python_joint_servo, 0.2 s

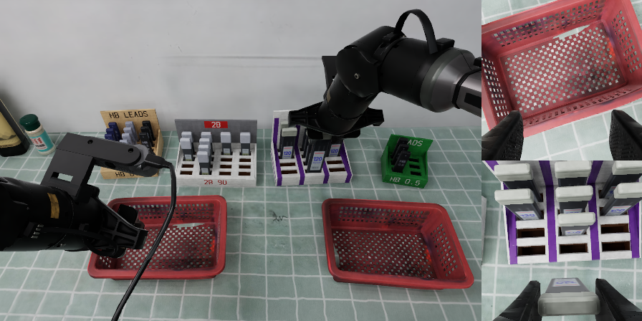R joints 26 110 -92 -12 53 31, 441 -115 164, 42 3 -91, 2 -100 -2, 30. L joints -25 63 -45 2 47 -9, 241 190 199, 46 -14 -87, -30 -95 -1, 49. Camera 18 26 553, 68 1 -73, 0 -100 -2
right.servo_j([0.453, 1.914, -1.611, -0.217, 0.927, 0.548])
right.gripper.move(0.030)
left.servo_j([-0.431, 1.093, -0.790, 0.042, 0.826, -0.160])
left.gripper.move(0.049)

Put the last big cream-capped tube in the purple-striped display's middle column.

right.servo_j([0.434, 1.920, -1.560, -0.242, 0.852, 0.533])
right.gripper.move(0.012)
left.servo_j([-0.426, 1.089, -0.780, 0.038, 0.837, -0.156])
